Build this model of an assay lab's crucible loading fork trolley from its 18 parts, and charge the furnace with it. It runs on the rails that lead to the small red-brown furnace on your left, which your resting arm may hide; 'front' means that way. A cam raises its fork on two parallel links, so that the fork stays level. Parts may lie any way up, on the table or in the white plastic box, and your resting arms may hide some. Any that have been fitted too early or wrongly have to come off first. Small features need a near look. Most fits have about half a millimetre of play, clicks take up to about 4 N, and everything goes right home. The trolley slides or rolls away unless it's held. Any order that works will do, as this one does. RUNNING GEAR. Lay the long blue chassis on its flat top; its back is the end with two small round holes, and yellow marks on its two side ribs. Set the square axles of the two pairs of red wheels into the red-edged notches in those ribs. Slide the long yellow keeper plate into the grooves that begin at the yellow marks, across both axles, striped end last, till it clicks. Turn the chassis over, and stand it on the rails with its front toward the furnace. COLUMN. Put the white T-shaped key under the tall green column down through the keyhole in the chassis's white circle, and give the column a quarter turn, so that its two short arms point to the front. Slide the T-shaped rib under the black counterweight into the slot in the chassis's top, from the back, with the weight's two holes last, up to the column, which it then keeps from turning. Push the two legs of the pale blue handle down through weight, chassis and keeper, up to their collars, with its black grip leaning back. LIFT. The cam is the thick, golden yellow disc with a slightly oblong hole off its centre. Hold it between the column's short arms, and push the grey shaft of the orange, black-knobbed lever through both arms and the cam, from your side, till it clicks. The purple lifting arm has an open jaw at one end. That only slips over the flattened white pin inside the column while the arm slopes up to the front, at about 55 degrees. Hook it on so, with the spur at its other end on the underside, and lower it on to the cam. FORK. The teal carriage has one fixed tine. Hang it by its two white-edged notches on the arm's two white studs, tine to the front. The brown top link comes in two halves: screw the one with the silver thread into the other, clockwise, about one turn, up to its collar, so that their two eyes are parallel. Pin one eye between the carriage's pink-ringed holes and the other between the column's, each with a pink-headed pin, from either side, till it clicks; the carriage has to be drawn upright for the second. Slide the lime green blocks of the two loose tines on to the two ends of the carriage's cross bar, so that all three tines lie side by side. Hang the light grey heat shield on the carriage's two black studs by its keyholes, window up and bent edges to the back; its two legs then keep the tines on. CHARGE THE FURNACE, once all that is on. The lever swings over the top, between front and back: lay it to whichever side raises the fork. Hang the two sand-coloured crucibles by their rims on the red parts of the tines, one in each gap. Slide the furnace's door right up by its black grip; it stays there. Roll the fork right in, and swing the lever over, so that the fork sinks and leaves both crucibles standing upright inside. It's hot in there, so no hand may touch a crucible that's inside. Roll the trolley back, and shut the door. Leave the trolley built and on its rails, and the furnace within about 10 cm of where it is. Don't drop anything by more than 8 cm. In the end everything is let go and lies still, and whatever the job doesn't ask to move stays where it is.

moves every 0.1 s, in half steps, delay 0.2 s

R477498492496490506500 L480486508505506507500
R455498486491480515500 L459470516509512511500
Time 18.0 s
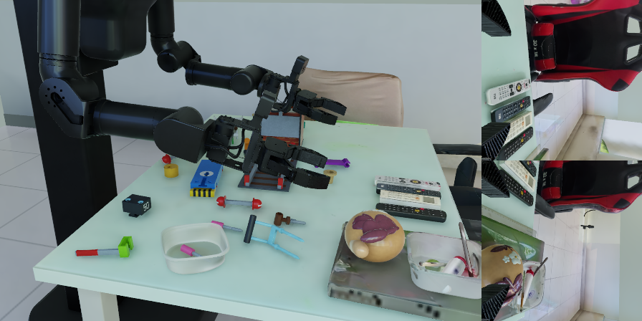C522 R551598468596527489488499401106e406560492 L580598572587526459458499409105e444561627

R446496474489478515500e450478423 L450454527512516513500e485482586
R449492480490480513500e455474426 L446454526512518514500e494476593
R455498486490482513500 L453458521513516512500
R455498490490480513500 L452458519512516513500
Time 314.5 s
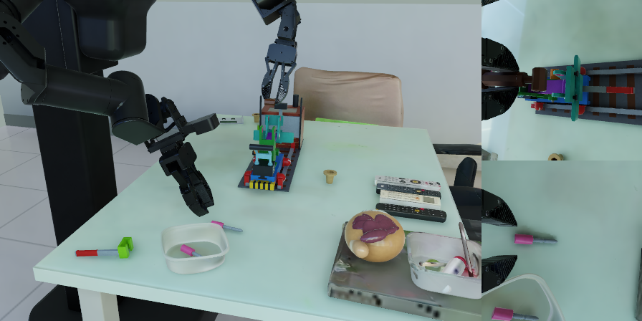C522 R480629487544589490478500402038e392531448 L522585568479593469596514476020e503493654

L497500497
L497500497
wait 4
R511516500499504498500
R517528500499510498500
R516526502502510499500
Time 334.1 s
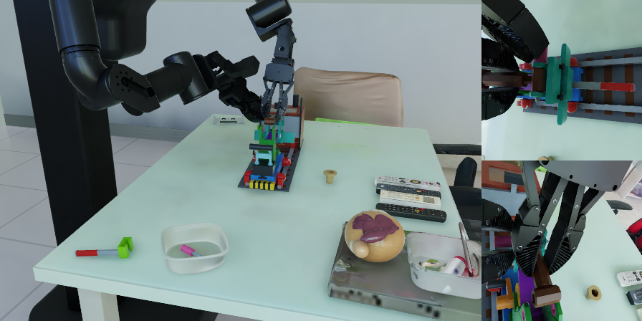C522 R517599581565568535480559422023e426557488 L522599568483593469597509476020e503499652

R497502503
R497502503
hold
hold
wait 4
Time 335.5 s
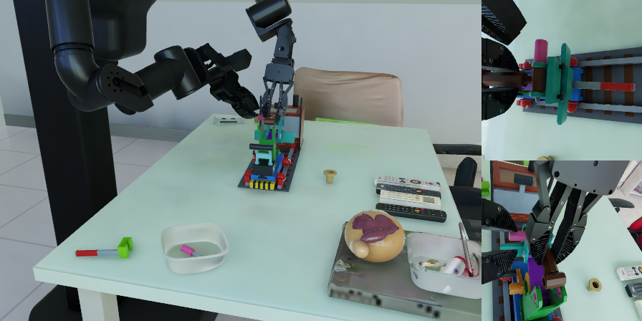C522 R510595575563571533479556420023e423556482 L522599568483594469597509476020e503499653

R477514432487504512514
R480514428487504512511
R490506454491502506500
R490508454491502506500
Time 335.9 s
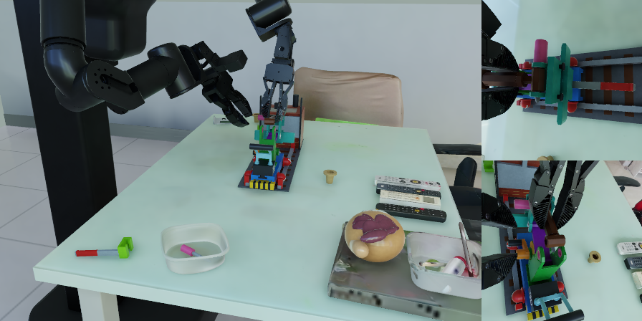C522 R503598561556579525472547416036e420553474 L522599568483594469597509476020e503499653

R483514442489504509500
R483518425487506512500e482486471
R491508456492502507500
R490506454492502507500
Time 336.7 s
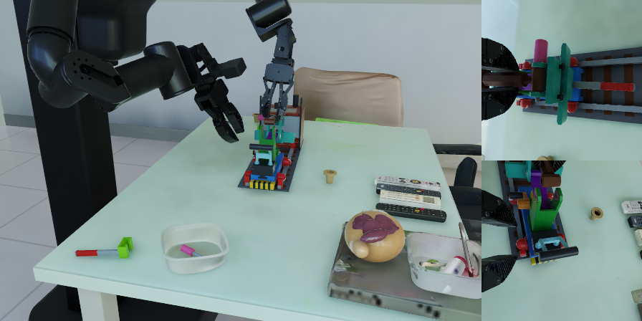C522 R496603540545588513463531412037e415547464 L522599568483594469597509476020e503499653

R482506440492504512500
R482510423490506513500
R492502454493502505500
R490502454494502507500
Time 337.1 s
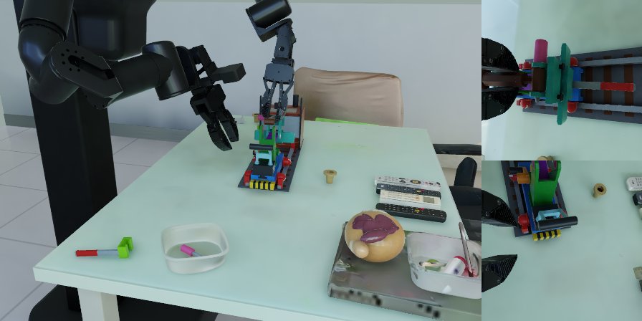C522 R493605529539592507460524412037e414543458 L522599568483594469597509476020e503499653

R482502440494504511500
R483504421492506512500
R489500452496502506500
R492498454496502506500
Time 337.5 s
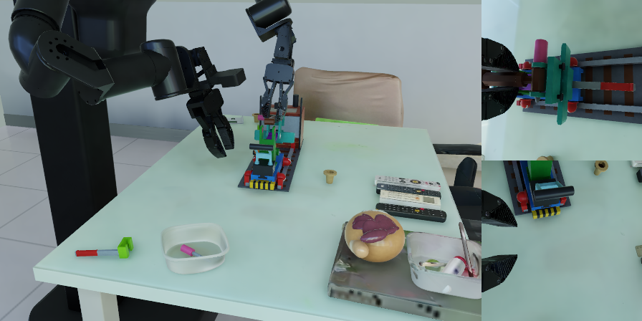C522 R489606518532595503456518412037e412538453 L522599568483594469597509476020e503499653

R483500442496504510500
R484502422494506511500
R491502450496504506500
R491500450496502506500
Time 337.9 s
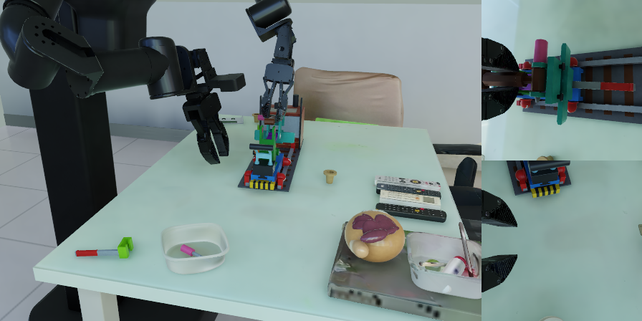C522 R485607508525597501453513412037e410533448 L522599568483594469597509476020e503499653

R482500440497502510500e492454469
R483500421496506510500e490446465
R492500449496504506500
R489500451498502505500
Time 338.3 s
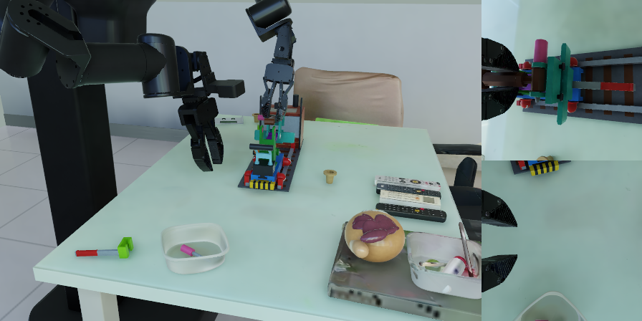C522 R482607499520598500452510413037e408527443 L522599568483594469597509476020e503499653

R482500440499504509500
R482500417496506510500
R491498452
R491498450500504504500
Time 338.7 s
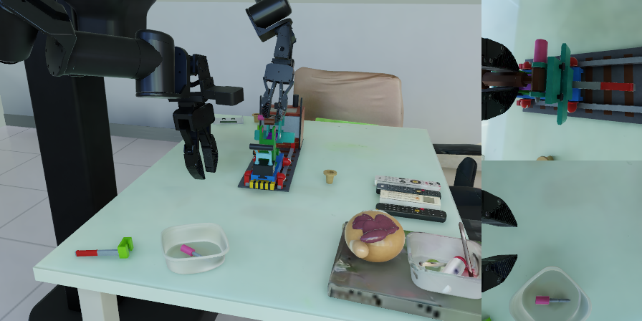C522 R478608486513599499449505414037e405519439 L522599568483594469597509476020e503499653

R482500440503504507500
R482500417497506508500
R491498450498504505500
R489506452500502504500
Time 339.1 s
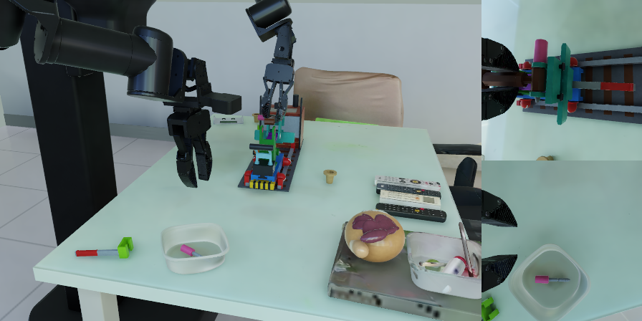C522 R475608477508600499447504415037e403513436 L522599568483594469597509476020e503499653

R485514441500504506500
R479516422499506509500
R487534441500504506500
R492548454498504505500
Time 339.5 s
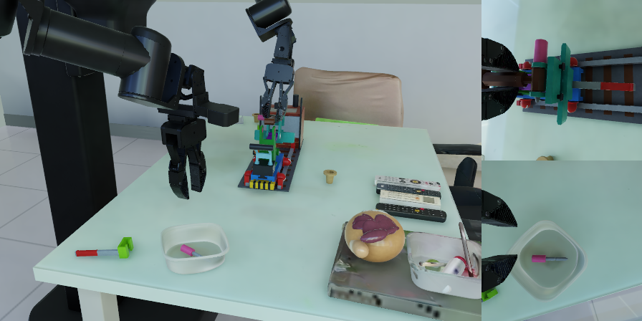C522 R471611465503600500445502417037e402510435 L522599568483594469597509476020e503499653

R490546474
R493540488
R496536495
R498532501
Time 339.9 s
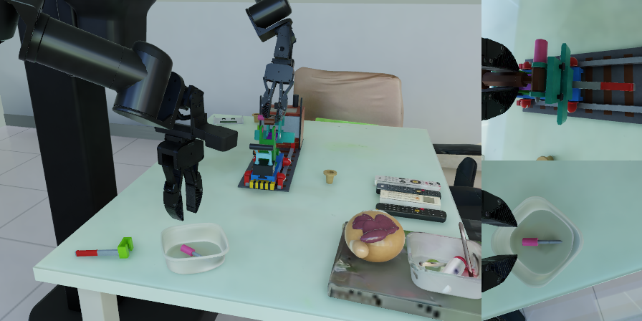C522 R470619458501600499443500418037e403512436 L522599568483594469597509476020e503499653

R498524501
R498516501
R499514498
R499514498
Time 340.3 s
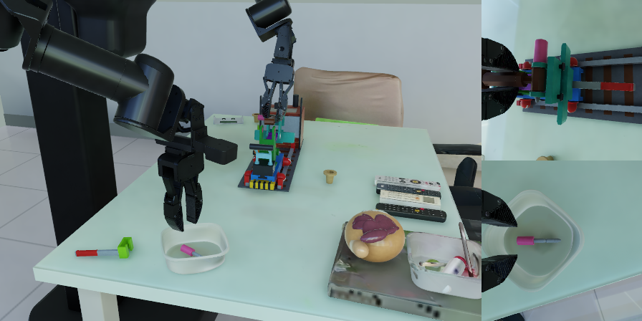C522 R470624459501600500444500417037e404515437 L522599568483594469597509476020e503499653

R497516499
R498516501
R499516498
R499510498
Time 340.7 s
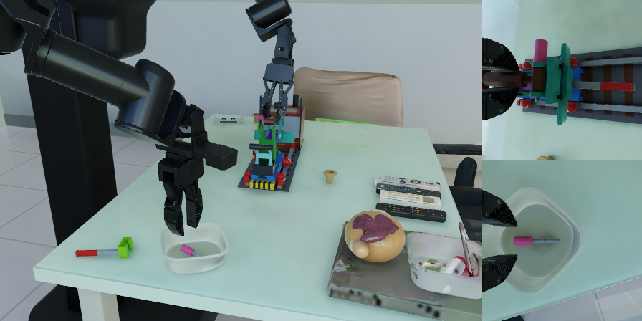C522 R470627459501600500444500417037e405516438 L522599568483594469597509476020e503499653

hold
hold
hold
R496518501
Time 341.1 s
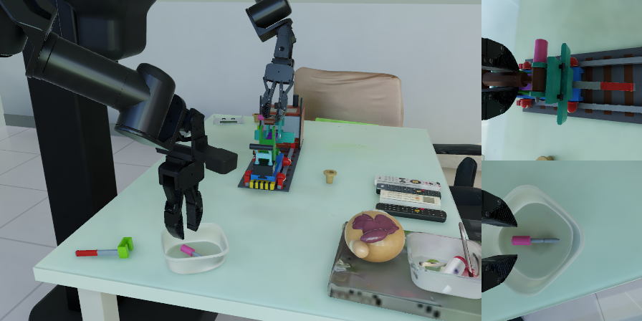C522 R470628459501600500443500418037e405518438 L522599568483594469597509476020e503499653

R494532502501498502500
R493532505
R496526501
R500522500
R498520501
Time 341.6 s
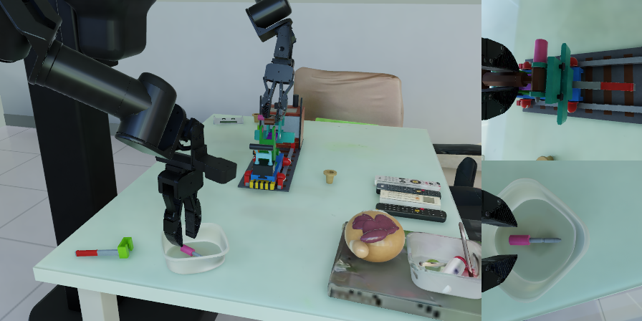C522 R469634459500600500444500417037e406520439 L522599568483594469597509476020e503499653

R500516500
R500510500
R499510498
R499514498
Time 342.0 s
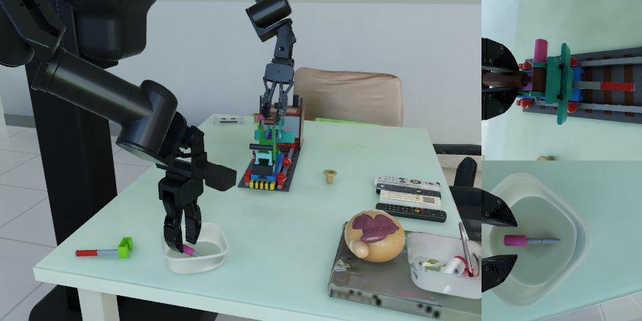C522 R469637459500600500444500417037e407522441 L522599568483594469597509476020e503499653

R500516500
R500508500500500500462
R500502500500500500462
R501500497500500500472
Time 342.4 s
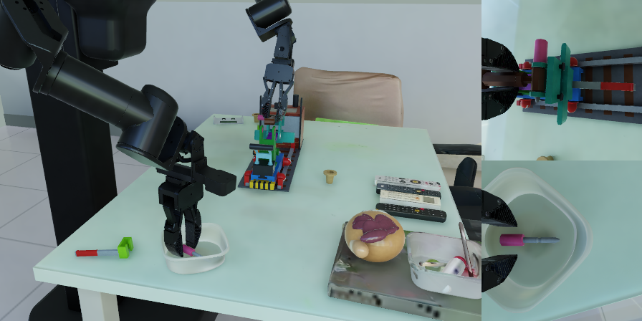C522 R469640459500600500444500417033e407523441 L522599568483594469597509476020e503499653

R501500497500500500485
R502500499500500500485
R502500499500500500485
hold
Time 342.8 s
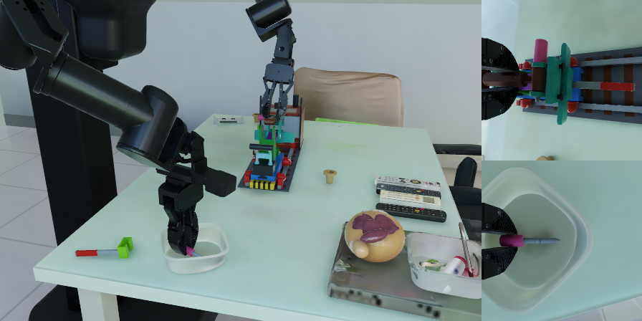C522 R469640459500600500444500417016e407523441 L522599568483594469597509476020e503499653

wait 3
R500472500
R500444500
R509418516503498497490
R513408533507496495490
R517404547509494494490
R517406547508494493490
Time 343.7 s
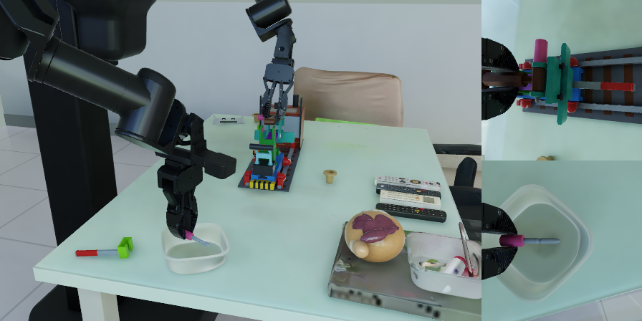C522 R469626463500600503445503417016e405516438 L522599568483594469597509476020e503499653

R518408555510494492490
R517410558510494494490
R520422570514492492490
R523432579515492490490
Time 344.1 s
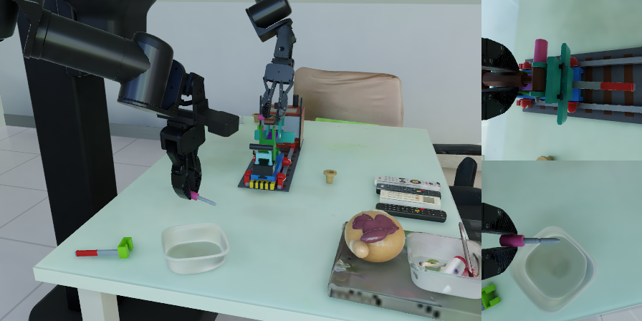C522 R472610473503599510448510415016e403510435 L522599568483594469597509476020e503499653

R521452578514492492490
R518468571512492493490
R516476567512494493490
R518484571514494492490
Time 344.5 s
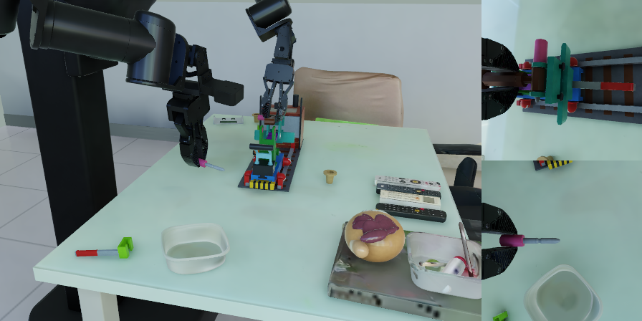C522 R476598490508597521454522414016e404510435 L522599568483594469597509476020e503499653

R519490574514494492490
R516492571515494494490e513542516
R512496573515492494490e512544519
R514498572515494494490
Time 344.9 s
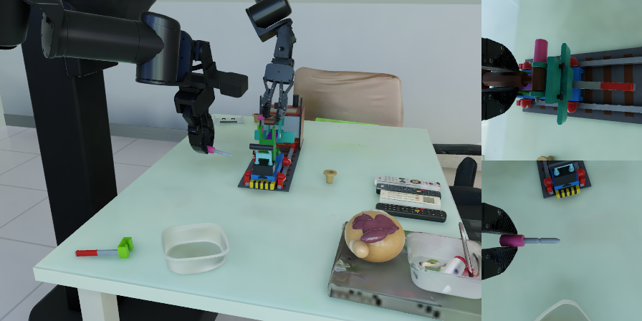C522 R479596502511595529458531415016e406514437 L522599568483594469597509476020e503499653

R514498572515494494490
R514500572513494495490
R514500572513494495490
R516500571515494494490
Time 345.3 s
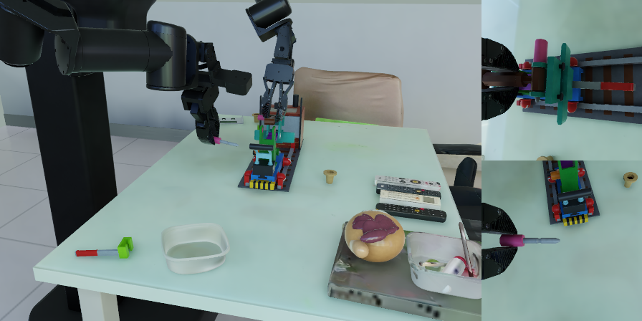C522 R482595516513591539464541417016e409522441 L522599568483594469597509476020e503499653

R515500569515494494490
R514502572515492494490
R513502570513492495490
R515506569513494495490
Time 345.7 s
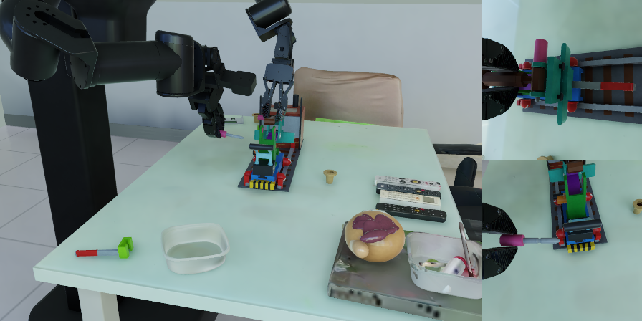C522 R485596531515586549469551420016e413530446 L522599568483594469597509476020e503499653

R516508571515494494490
R512508568513494495490
R511512565513494495490
R511514558511494496490
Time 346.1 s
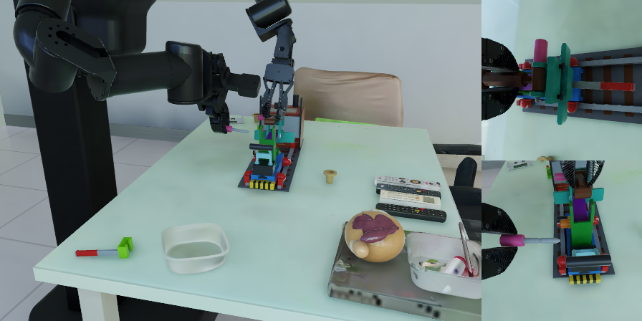C522 R489597547516580558476561424016e418537453 L522599568483594469597509476020e503499653

R508516546509496496490
R505508528506496498490
R505508522504498499490
R507506523506498498490
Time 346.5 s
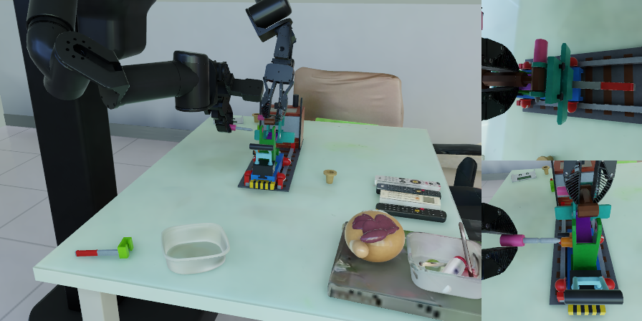C522 R490600556517575564480566428016e421542458 L522599568483594469597509476020e503499653

R505506524506498498490
R506508519e503514518
R505504517504498499490
R506502510
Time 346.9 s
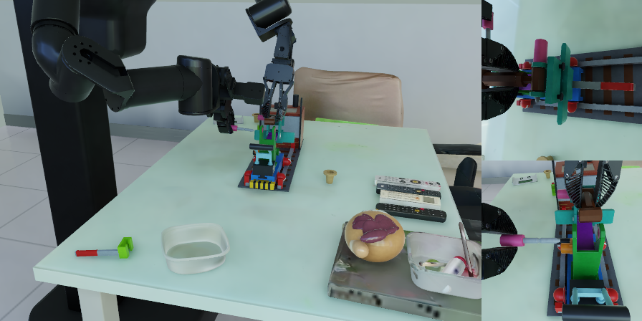C522 R492602560517573566482568429016e422543460 L522599568483594469597509476020e503499653

R512502502
R516500502
R516498502
R510498503
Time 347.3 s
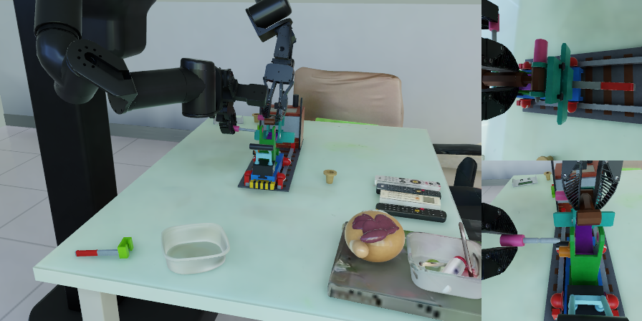C522 R494603562517572567482569430016e424545463 L522599568483594469597509476020e503499653

R503498503
hold
hold
hold
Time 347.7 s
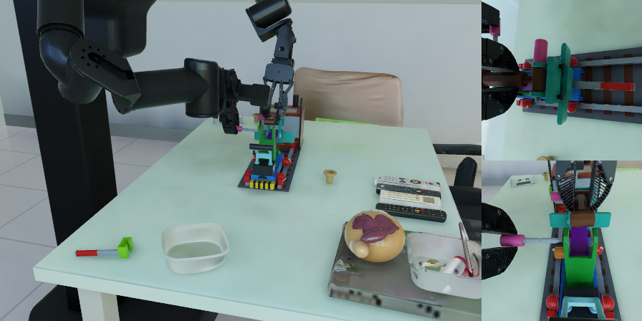C522 R495603562517572567482569430016e425545463 L522599568483594469597509476020e503499652

L500500496499502503490
L498498490
L497498486497502503490
L496498484495502504490
L498498490
L500500494
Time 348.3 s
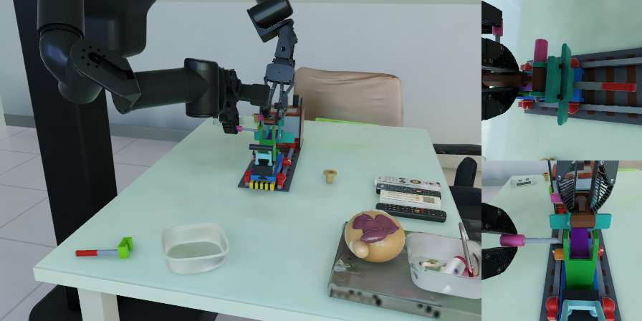C522 R495602562517572567482569430016e425545463 L522599567481593467596512475020e503499652

L498500494
L498500494
L498500494
L498500494
L498500494
L498500494
L499500492
L498500490501502497490
L497500488
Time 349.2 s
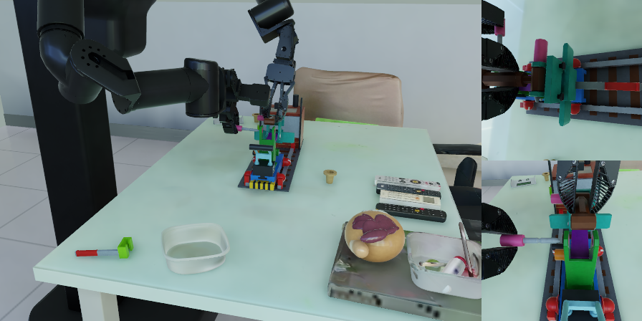C522 R495602562517572567483569430016e425545463 L522599566480592467596512475020e503499652

L495500487500504496490
L496500491
L498500494
hold
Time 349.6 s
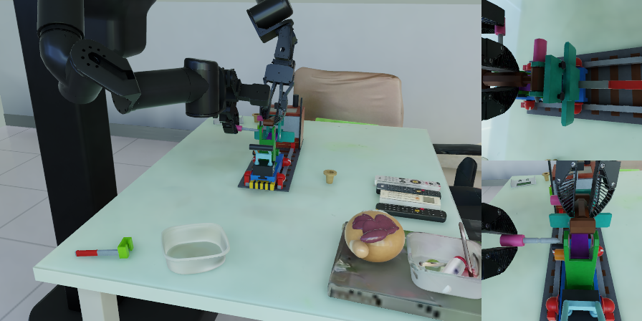C522 R495602562517572567483569430016e425545463 L521599565481593468596510474020e504499651

hold
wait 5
L501500502500498500490
L501500504500496500490
L502504506506496500490
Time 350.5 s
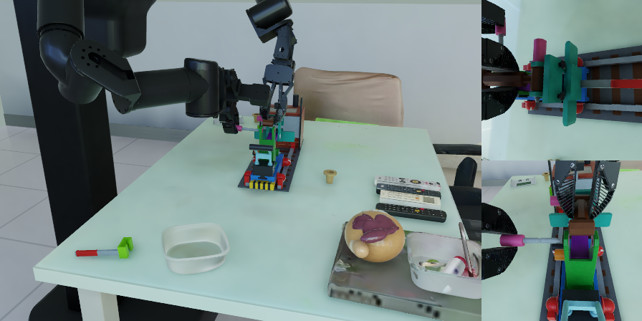C522 R495602562517572567483569430016e425545463 L521599565482593468596510474020e504499650

L501506504512498497490
L500506500516500496490
L501508502517498495490
L501506502516498496490
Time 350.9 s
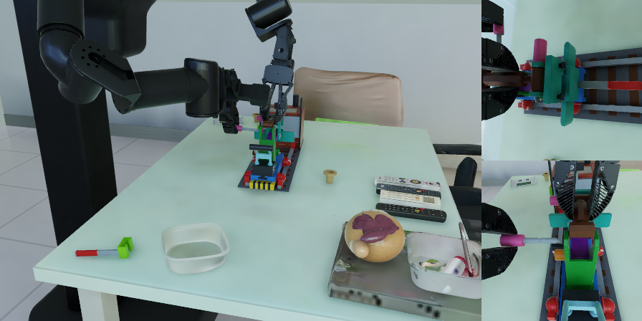C522 R495602562517572567483569430016e425545463 L521600565484595474596510476020e506499647

L501504502512500497490
L501504502510500498490
L500504500510500498490
L500504500512498497490
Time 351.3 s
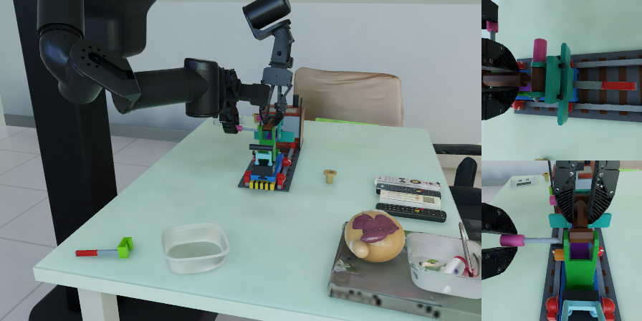C522 R495602562517572567483569430016e425545463 L521601566486598484597510477019e508499640

L500504500512498497490
L501502497506500500490
hold
hold
